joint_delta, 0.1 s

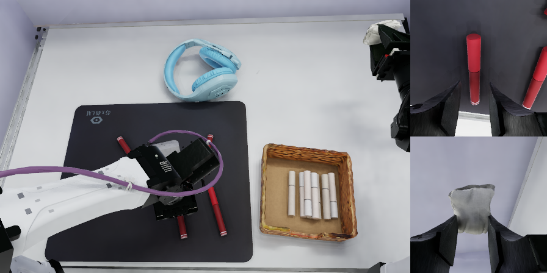R joints -14 100 50 46 -11 90, 505 -358 216, 100 -5 -7, -7 1 -100, 37. L joints -52 96 59 -48 -11 -66, 177 77 31, 20 4 -98, 24 -97 0, 34. Camera 10 -17 737, 44 5 -89, 2 -100 -4

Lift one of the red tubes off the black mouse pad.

R500500500500500500463 L500517500506502501501
